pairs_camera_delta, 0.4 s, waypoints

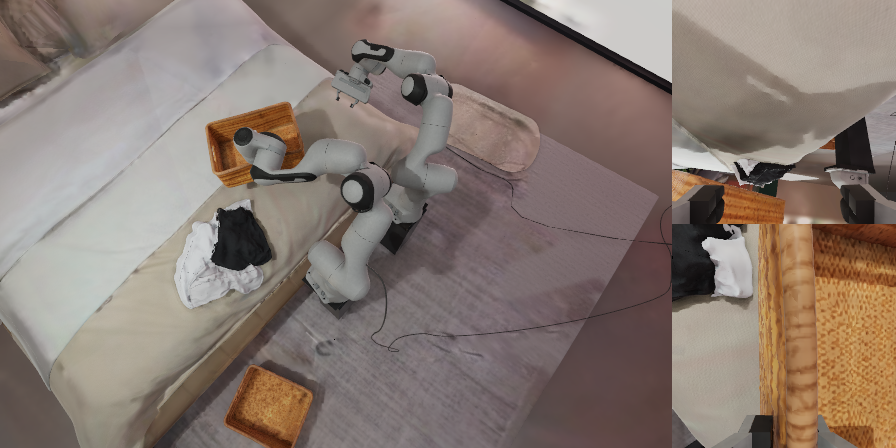R -313 -256 1469, 1 15 99, -30 -94 14, 12. L 44 -601 1723, -46 87 19, 87 48 -6, 65. Camera 2010, 0 -35 -94

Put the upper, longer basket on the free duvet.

R: position x=+128 y=-31 z=+67 rotation rx=+0.3 ry=-5.3 rz=-2.0 grip=-12 | L: position x=-7 y=+2 z=+15 rotation rx=-2.1 ry=+3.8 rz=-0.3 grip=+1
